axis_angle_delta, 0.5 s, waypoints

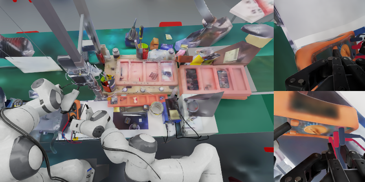R 315 431 66, 30 73 -61, -72 -25 -65, 20. L 394 409 114, -11 -15 -98, -93 36 5, 0. Camera 75 -38 1141, 40 0 -92, -3 -100 -1

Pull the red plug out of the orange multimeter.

right position: 0.0 -0.2 0.1; rotation: -0.40 0.19 -0.90 0.6; gripper: 0.0
left position: 0.1 -0.2 -1.7; rotation: 0.17 -0.93 0.32 1.0
